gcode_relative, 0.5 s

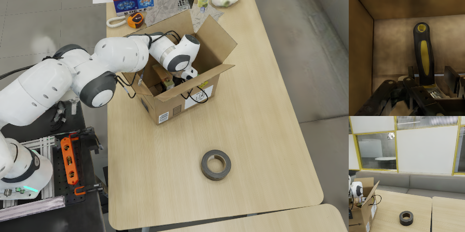R 564 290 41, -39 -18 -90, -29 95 -7, 45. Camera 439 -392 1206, 11 44 -89, 97 -23 1

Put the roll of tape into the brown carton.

G91 G1 X0.5 Y-0.1 Z0.8 A0.0 B0.0 C0.0 S44.5
